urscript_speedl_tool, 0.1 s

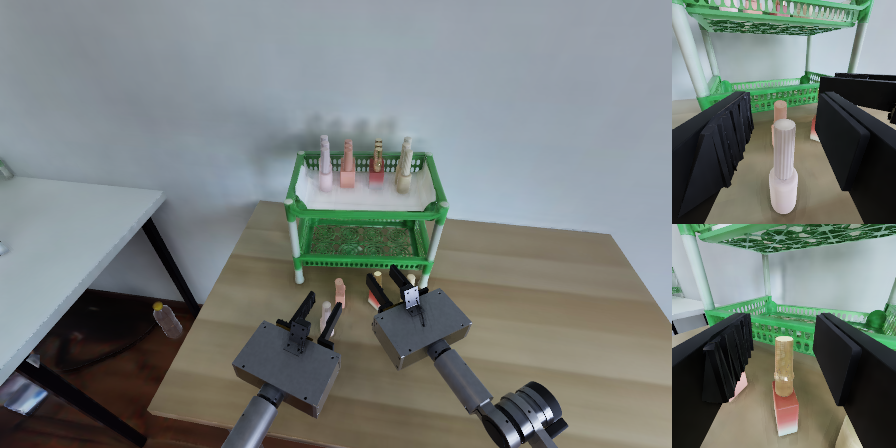R 92 508 399, -43 4 90, 90 2 43, 44. L -26 501 330, 42 4 91, 91 1 -42, 44. Base. Head 0 42. Camera 613, 0 67 74, 100 1 0

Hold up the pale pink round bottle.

speedl(in_tool([0.009, 0.001, -0.039, 0.00, 0.00, 0.00]), a=5) # right
rq_move(99) # right
speedl(in_tool([0.018, 0.005, -0.029, 0.00, 0.00, -0.05]), a=5) # left
rq_move(99) # left
set_base([0.000, 0.000, 0.00])
set_head([0.00, 0.00])
